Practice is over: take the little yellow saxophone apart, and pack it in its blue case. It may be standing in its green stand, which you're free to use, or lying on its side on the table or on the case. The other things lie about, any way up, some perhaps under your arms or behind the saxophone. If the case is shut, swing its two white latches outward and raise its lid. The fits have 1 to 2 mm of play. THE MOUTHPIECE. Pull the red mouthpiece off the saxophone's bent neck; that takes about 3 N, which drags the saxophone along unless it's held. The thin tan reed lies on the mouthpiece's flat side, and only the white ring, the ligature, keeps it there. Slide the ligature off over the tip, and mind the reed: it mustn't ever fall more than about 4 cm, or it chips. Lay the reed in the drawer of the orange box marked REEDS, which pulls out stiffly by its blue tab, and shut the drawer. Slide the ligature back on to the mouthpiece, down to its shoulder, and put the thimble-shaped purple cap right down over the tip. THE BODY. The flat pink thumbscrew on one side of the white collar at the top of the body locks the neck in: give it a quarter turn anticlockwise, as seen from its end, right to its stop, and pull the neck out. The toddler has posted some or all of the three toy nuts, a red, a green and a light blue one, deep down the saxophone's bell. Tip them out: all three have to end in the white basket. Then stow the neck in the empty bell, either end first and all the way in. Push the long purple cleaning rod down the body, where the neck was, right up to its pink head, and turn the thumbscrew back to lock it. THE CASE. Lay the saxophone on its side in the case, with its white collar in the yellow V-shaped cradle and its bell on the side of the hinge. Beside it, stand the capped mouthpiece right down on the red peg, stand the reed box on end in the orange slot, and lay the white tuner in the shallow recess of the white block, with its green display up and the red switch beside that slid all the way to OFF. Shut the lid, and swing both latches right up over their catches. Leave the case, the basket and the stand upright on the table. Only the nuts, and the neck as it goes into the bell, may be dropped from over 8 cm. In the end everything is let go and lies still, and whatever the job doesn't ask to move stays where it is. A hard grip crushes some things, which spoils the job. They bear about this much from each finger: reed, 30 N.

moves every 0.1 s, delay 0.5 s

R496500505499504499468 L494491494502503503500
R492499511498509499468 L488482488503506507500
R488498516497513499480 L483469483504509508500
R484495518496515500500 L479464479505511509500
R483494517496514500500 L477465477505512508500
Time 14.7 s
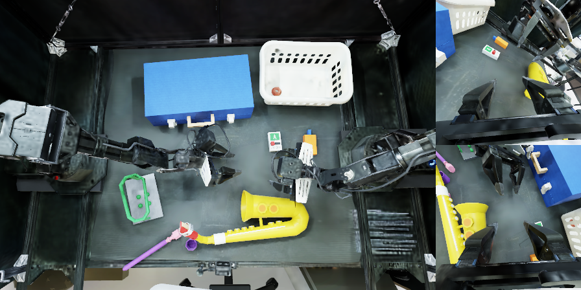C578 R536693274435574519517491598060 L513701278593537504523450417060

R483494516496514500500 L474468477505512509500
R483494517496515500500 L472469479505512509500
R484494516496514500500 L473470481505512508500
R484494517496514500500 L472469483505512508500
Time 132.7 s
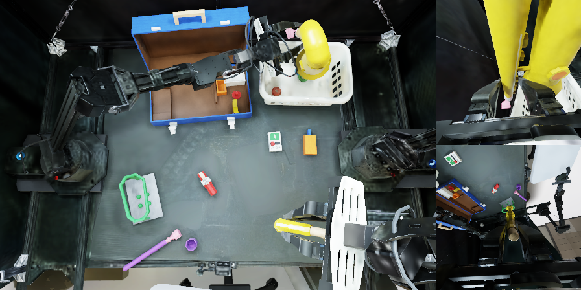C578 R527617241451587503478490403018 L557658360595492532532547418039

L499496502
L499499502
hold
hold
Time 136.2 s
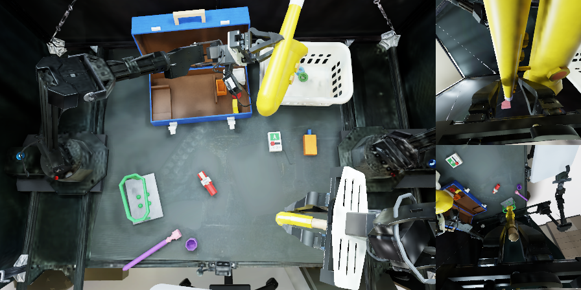C578 R528616246451587501475487404018 L539641343595470487532591527039

R504506541494508498490 L489510491512503499490
R502506530496507498490 L492511494508502500490
R503506528495506498490 L492511495507502500490
R504507530494505497490 L491510492509503500490
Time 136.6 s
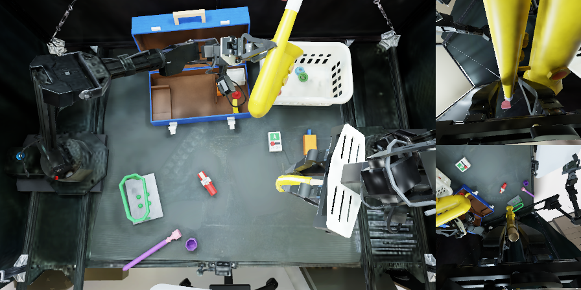C578 R529616260452588500467482407018 L536640339593472479535585540039

R504508541493508497490 L489510491511503500490
R502507530495506498490 L492510494507502500490
R502507528495506498490 L492511494507502500490
R503508530494506497490 L490511492509503499490
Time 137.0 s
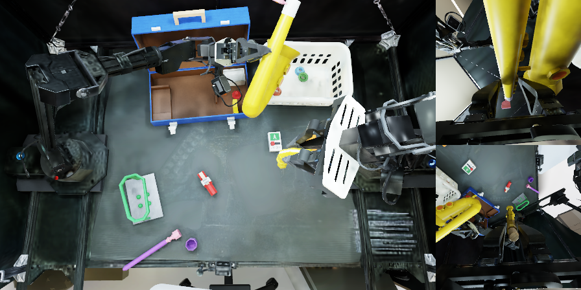C578 R530617271453588498460477411018 L533640336592473471538578550039

R504508540493509497490 L488511490511504499490
R503508529494507497490 L492512494506503500490
R502510528494506497490 L491511494506503500490
R501510531493506497490 L490511492508504499490
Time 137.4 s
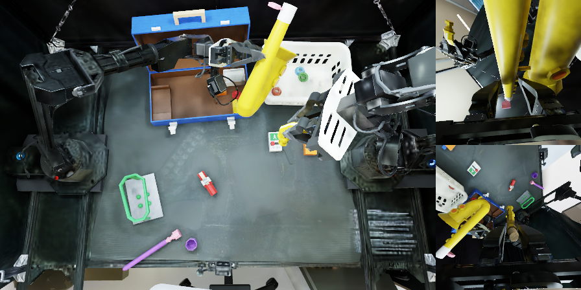C578 R531618283454589497453473416018 L530639333590475465542570557039

R502511541492509497490 L488510490511505499490
R501509529494507497490 L492511494507503500490
R501507528493506498490 L491511493507503499490
R500506531492506498490 L490511492508504498490
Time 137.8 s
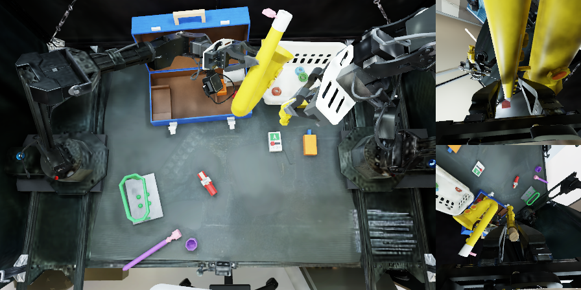C578 R532618294455589495446468422018 L526639330588477458547561564039

R502505542491509499490 L487510489510506498490
R501504530494507499490 L491511493506504500490
R501505529494507499490 L491510493506504499490
R500506531492508499490 L489511491507505498490
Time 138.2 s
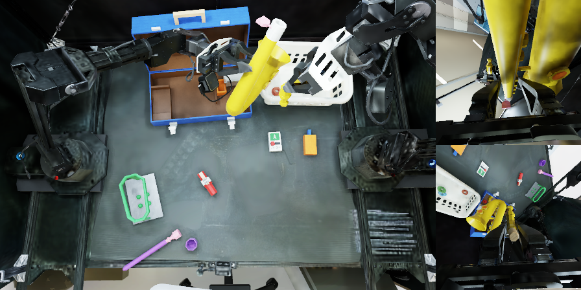C578 R533621305457590492439465429018 L522639326584481450552550569039

R502507540491511498490 L487511489509506497490
R501505530493508499490 L491509493506504499490
R500505524493507499490 L497510498
R498506522493507499490 L500510500
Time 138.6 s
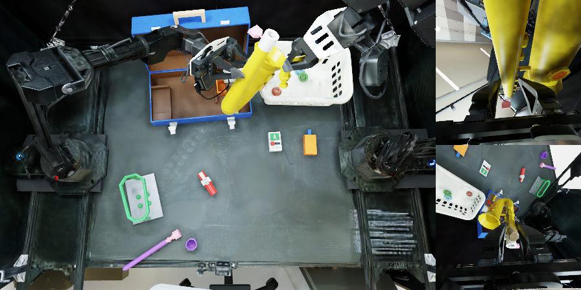C578 R534623316458590489433461437018 L519639322581484443558541571039

R499507523492508499490 L501510502
R500506521493508499490 L501510502498499501490
R499503514495506500490 L502510502498499501490
R498504510496504500490 L502509502497499502490
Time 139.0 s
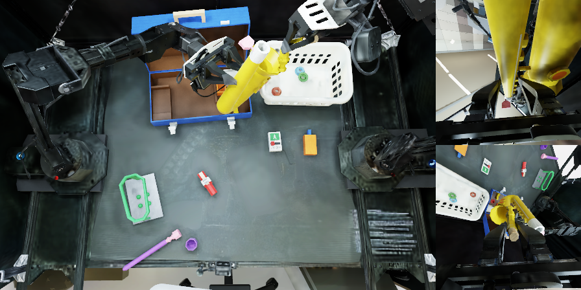C578 R535625328458590485426457448018 L515639318576487436565530570039

R497506509496504500490 L502508502498499502490
R497506508496504500490 L502507502
R498506508496504500490 L502506502
R498505507497504500490 L501505500
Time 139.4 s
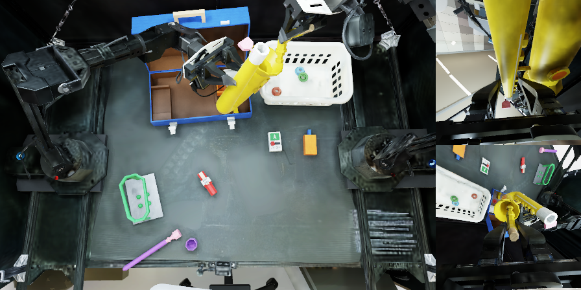C578 R534627335459589482422455457018 L514639318576488436565529571039

R498505507497505500490 L501503500
R497505506497504500490
R498504504497503500490
R499503503498502500490
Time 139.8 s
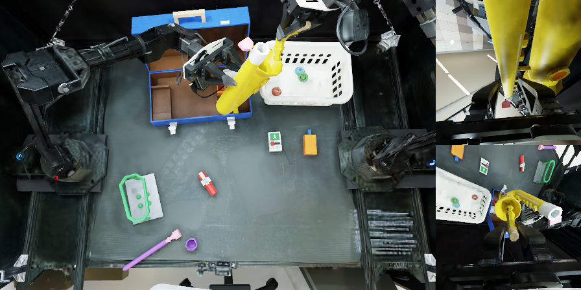C578 R534629337459589480420454461018 L514640318576488436564530571039

R500501502
hold
R500501502
R500501502
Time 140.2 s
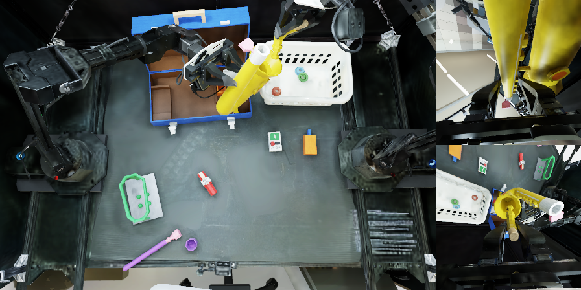C578 R533631339458589480418454465018 L515641319576488437563531571039

hold
hold
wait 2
R498506500499499500490
R496512500498498501490
